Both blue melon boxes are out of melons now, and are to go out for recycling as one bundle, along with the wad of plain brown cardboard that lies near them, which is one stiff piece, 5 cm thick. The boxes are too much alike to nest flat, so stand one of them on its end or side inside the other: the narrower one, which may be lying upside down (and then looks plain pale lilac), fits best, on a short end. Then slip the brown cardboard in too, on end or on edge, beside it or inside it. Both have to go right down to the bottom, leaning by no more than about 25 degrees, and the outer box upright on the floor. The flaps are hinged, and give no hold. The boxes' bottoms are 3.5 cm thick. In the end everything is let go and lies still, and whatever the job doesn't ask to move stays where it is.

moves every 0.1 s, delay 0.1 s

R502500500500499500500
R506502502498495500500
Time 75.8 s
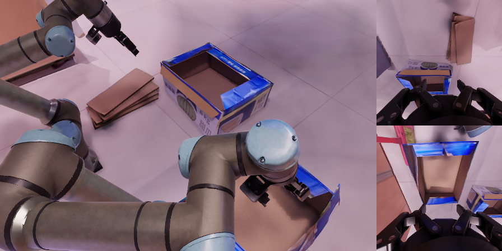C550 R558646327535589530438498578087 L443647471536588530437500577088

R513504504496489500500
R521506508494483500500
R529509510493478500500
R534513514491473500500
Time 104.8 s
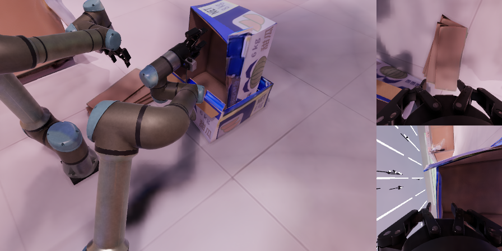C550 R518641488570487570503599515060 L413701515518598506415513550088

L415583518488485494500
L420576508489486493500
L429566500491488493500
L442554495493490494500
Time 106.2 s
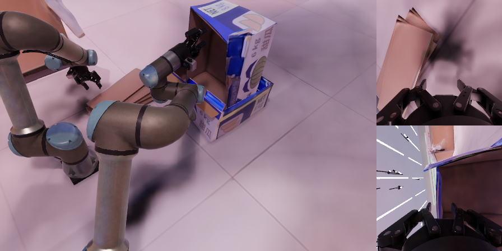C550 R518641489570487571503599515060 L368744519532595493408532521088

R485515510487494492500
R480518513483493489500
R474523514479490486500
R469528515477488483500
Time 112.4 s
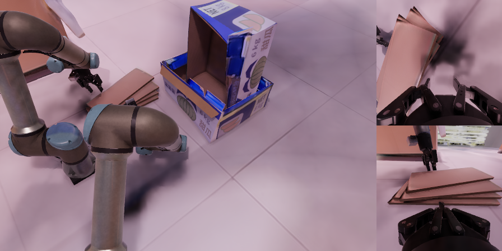C550 R419746475451559564580500561000 L371746517532595492408533521069

hold
R499501501 L501500499
R499502501 L502500499
R498502502 L502500499
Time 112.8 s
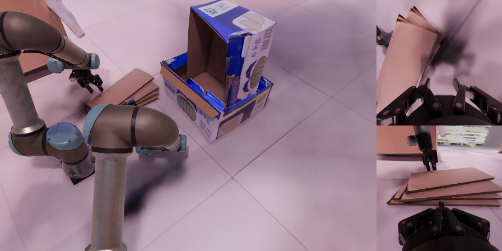C550 R419746475451559564580500561000 L371746517532595492408533521069

R498502502 L502500499
R498501502 L501500499
R499501501 L502500499
hold
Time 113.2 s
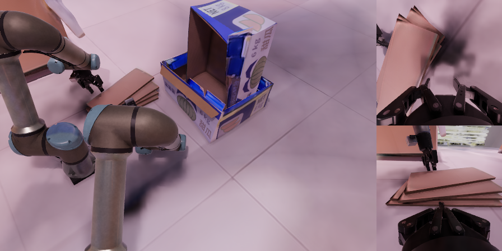C550 R418746476451559564580500561000 L372747516532595492408533521069

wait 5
L500500499
L501500499
L502500499
hold
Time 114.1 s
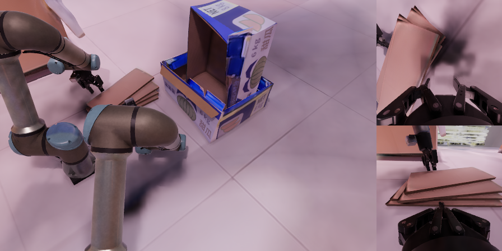C550 R418746476451559564580500561000 L372747516532595493408533521069

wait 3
L500500499
L501500498
L502500498
hold
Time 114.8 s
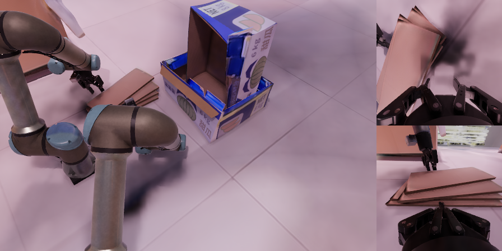C550 R418746476451559564580500561000 L373747515532595493408533521069

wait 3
L501500499
hold
L502500499
hold
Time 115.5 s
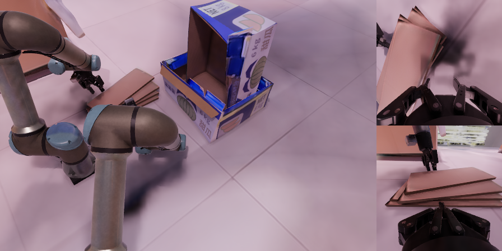C550 R418746476451559564580500561000 L373747515532595493408533521069

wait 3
L501500499
L501500498
L502500498
L502500498
L501501498
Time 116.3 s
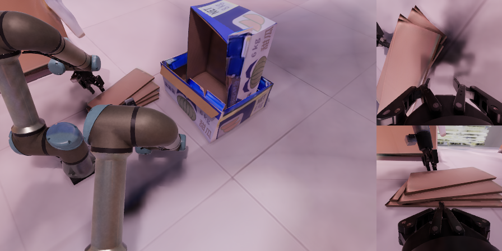C550 R418747476451559564580500561000 L374746515532595493408532521068

L501501498
L501501498
L501501498
L501501498
L501501498
L501501498
L501501498
L501501498
L501501498
L501501498
L501501498
L502498498500500496500
L504494497501500492500
L505491497502500489500
L505491497502501489500
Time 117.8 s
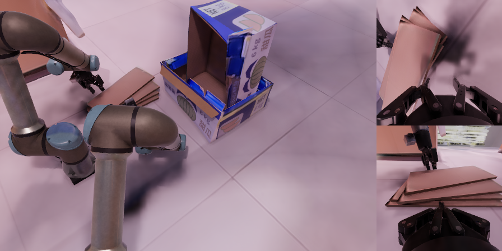C550 R418747476451559564580500560000 L374745515537593495410537522068

L503495498501501493500
L502498498500500496500
L501501498
L501501498
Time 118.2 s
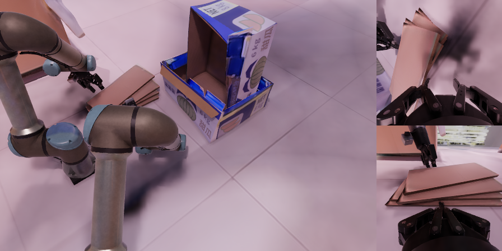C550 R418747476451559564580500560000 L375743515544590496413544523068

L501502498
L501502498
L501502498
L500502498
L500502498
L501502498
L501502498
L501502498
L501502498
L502498498500501496500
L504494498501502492500
L505491497502502489500
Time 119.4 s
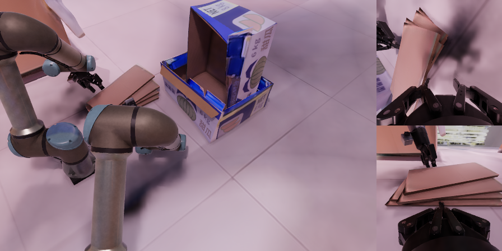C550 R418747476451559564580500560000 L376742515548588497415547524068

L505492497502502489500
L505492497502502489500
L505492497502502489500
L506491497502503489500
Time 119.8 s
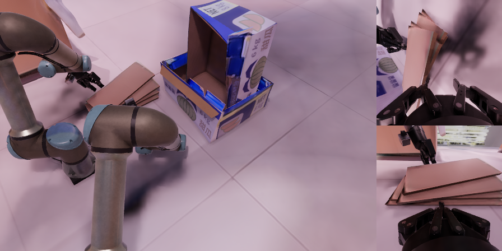C550 R418747476451559564580500560000 L377738514558581499422556527068

L506492497501503490500
L504495497500502493500
L502499498500500497500
R499499500 L500502498
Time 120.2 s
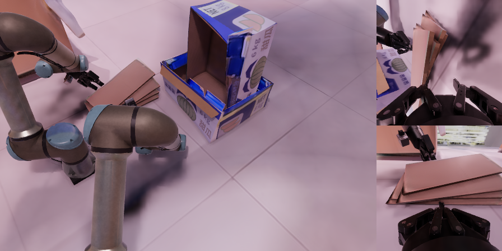C550 R418747476451559564580500560000 L379735514566575498429563531068

R499499500 L500502499
R499498500 L500502498
R499498500 L500501498
R499498500 L500501498
R499498500 L500501498
R499498500 L500502498
R499498500 L500502498
R499498500 L500502499
R499498500 L500502499
R499498500 L500502499
R499498500 L502498498500502496500
R499498500 L505494497501503493500
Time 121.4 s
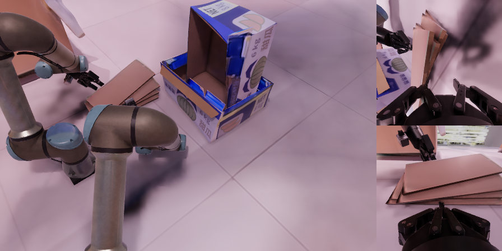C550 R418747476451559564580500560000 L379735514567574499430564531068

R499498500 L507491496501504490500
R499498500 L507491496501503490500
R498498501 L506491496501504489500
R498498501 L507491496502504489500
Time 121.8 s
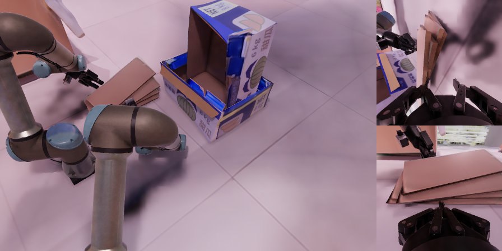C550 R418747476452560564580500560000 L381732513575567498438570535068

R499498501 L507491496502505490500
R499498500 L507492495501505490500
R499497500 L504496497500503494500
R499497500 L502499498500501497500
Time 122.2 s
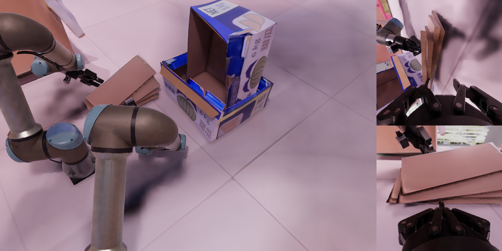C550 R418747476452560564580500560000 L384728512582557495450576541068

R499497500
R499497500
R499497500
R499497500
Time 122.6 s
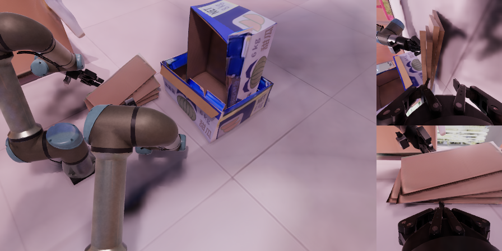C550 R418747476452560564580500560000 L384728512583556495451577541068

R499497500
R499497500
R499497500
R499497500
R499497500
R499497500
R499497500
R499497500 L503498497500502497500
R499497500 L506494496501504493500
R499497500 L508491494501506490500
R499497500 L508492494501506490500
R499497500 L508492494501506491500
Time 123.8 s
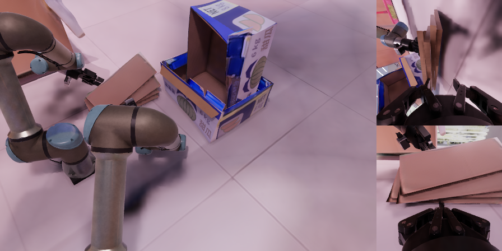C550 R418747476452560564580500560000 L386725510587548491460580544068

R499497501 L508492494501506491500
R499497501 L509491493501506491500
R499497501 L509491493501506491500
R499497500 L509492493501507491500
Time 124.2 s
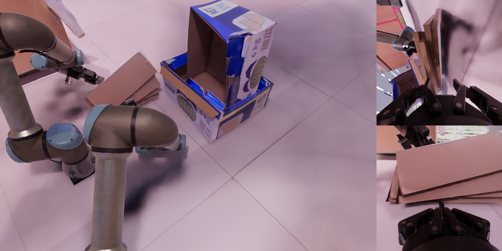C550 R418747476452560564580500560000 L389721508592537485474583549069

R499497501 L509492493501508491500
R499497501 L509492492501508491500
R499497501 L509492492500507492500
R499496501 L505496495500504495500
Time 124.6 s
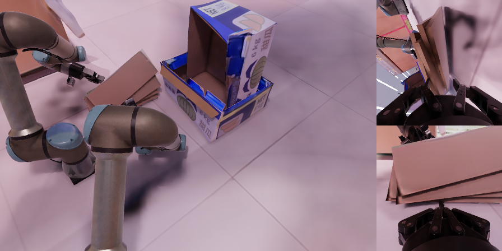C550 R418747476451560564580500560000 L392718506593528478487585552069

R499496501 L502499497
R499496501
R499496501
R499496501
R499496501
R499496501
R499496501
R499496501
R499496501
R499496501
R499496501
R499496501
R499496501 L498499500
R499496501 L496497501
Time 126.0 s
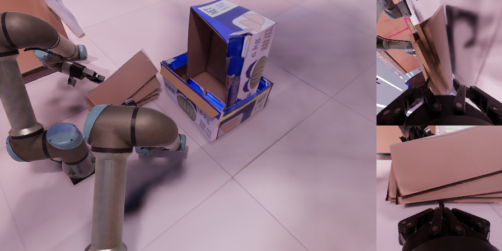C550 R418748476451560564580500560000 L393717505594525476490585552069

R499496501 L496497501
R500497500 L498498501
R500498500
hold
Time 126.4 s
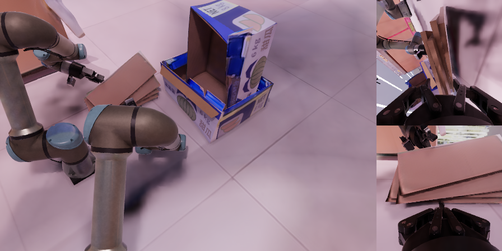C550 R418747476451559564580500560000 L392716505594525476490585552069

L500503498498499502500
L501506496497497503500
L502508494497496504500
L502507494498496504500
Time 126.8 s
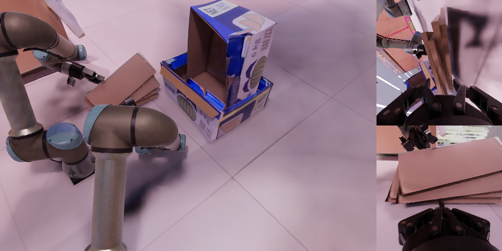C550 R418747476451559564580500561000 L393717505594527477487586550069

L502506495497497504500
L502505495497497503500
L502505496497498503500
L501504496498498503500
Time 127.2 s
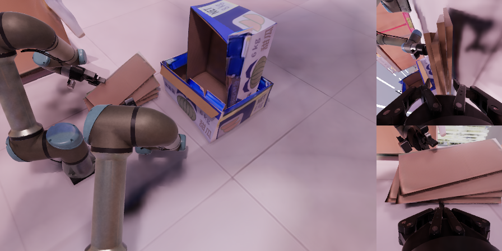C550 R418747476451559564580500561000 L393720503593530480482587546069

L501504497498498503500
L501504496499498502500
L501504497
L501503498499498501500
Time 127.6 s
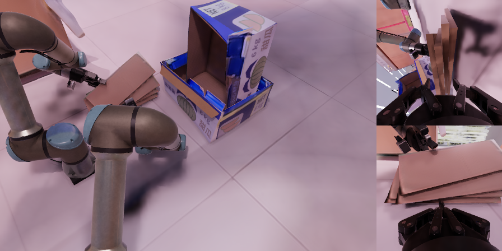C550 R418747476451559564580500561000 L394721502593533482478587544069

L501502498
L501502498498498502500
L501502498
L501503498
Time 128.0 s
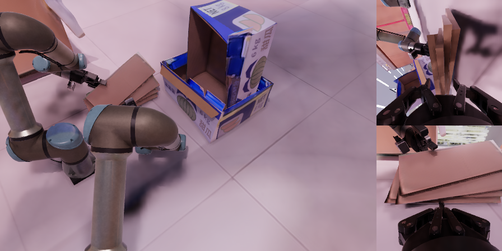C550 R418747476451559564580500561000 L394722501593534483476587542069

L501503498499499501500
L501503498
L501503498499498502500
L500502498
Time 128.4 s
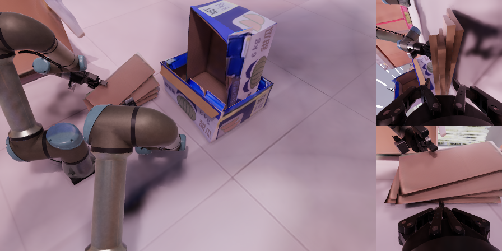C550 R418747476451559564580500561000 L394723500592535484474588541069

L500502498499499502500
L500502498
L501503497498499501500
L501503498
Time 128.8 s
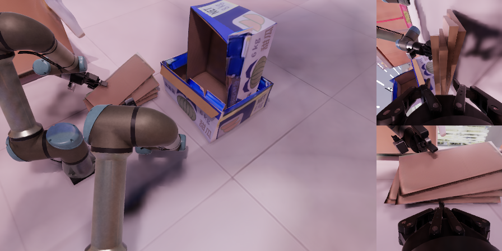C550 R418747476451559564580500561000 L394723500592537485472587540069

L501502498
hold
hold
hold
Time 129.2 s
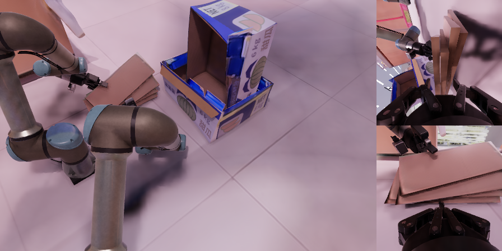C550 R418747476451559564580500561000 L395724499592537485471588539069

hold
L500500500500500501460
L500500500500500501460
L500500500500500501460
L500500500500500500460
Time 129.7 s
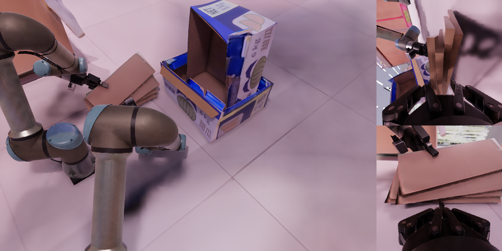C550 R418747476451559564580500561000 L395724499592537485471587538053

L500500500500500500460
L500500500500500500460
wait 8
L500499501
L500496502499500502490
L500491505497500504490
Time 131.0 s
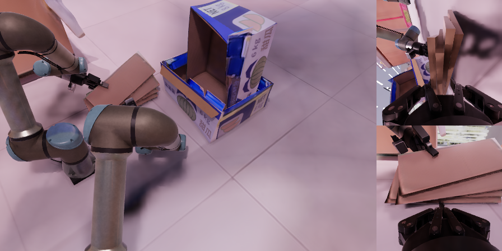C550 R418747476451559564580500561000 L395724499591538485470588538053

L499484509495500506490
L499479513493500507490
L499473514492499509490
L500468515491498512490
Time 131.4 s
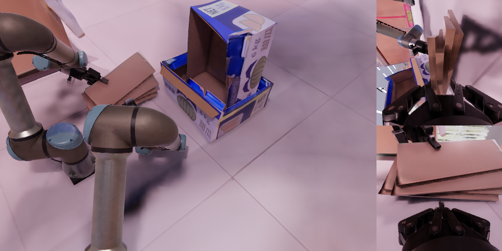C550 R418747476451559564580500561000 L394718502588543482464588532053

L500462515491497514490
L500457516490497515490
L499451515490495516490
L499445513490493517490
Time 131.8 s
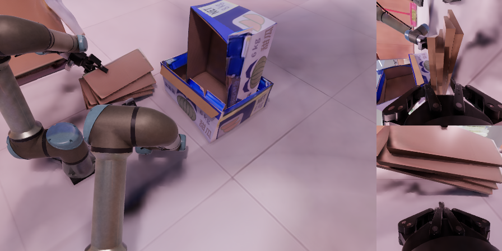C550 R418747476451559564580500561000 L394702508579557479446582518053

L498441509491491518490
L498437507492490518490
L497434503493488518490
L497430500494486518490
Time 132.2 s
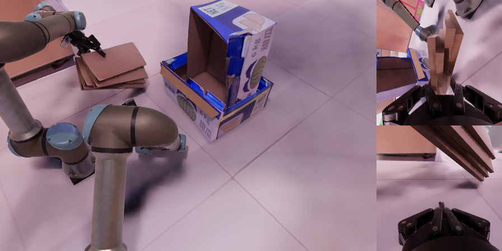C550 R418747476451559564580500561000 L394684511569570480429571504053

L495429495495484517490
L494428491496483516490
L493430487497482515490
L493431484498481514490
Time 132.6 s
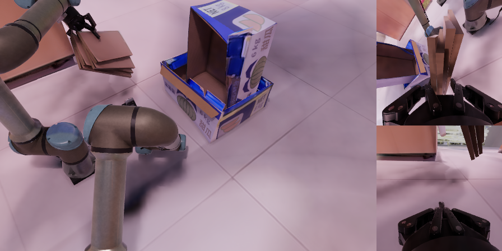C550 R418747476451559564580500561000 L392655508554583489416552482053

L491434481500481512490
L490437478501481511490
L489442477502482509490
L490448477502483508490
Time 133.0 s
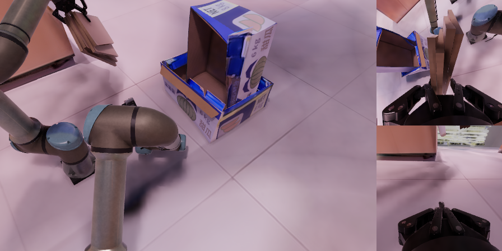C550 R418747476451559564580500561000 L389633501543590500417540462053

L490455478502485506490
L491461480502487504490
L491469483502489503490
L493477487502492502490
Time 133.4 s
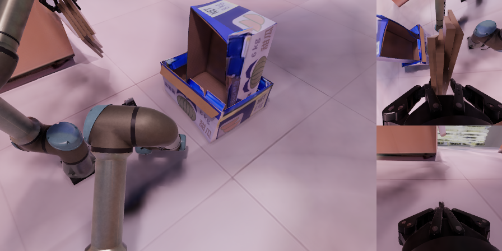C550 R418747476451559564580500561000 L385620494537593508421536450053

L496486492501495502490
L498493496
L500498499
hold
